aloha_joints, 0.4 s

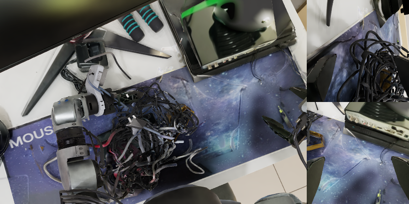R joints 10 -38 -67 -49 16 73 84, 176 -272 178, 73 35 -59, 42 -91 -3, 82. L joints -68 20 -11 56 -19 67 -66, 326 18 39, 4 -88 -47, -36 -45 82, 73. Camera 158 17 843, 16 -5 -99, -32 -95 0
[-1.190, 0.348, -0.189, 0.974, -0.328, 1.163, -1.144, 0.89, 0.183, -0.665, -1.170, -0.853, 0.275, 1.276, 1.459, 1.00]

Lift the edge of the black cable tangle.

[-1.113, 0.301, -0.123, 0.810, -0.353, 1.254, -1.030, 0.90, 0.183, -0.665, -1.170, -0.853, 0.275, 1.276, 1.459, 1.00]
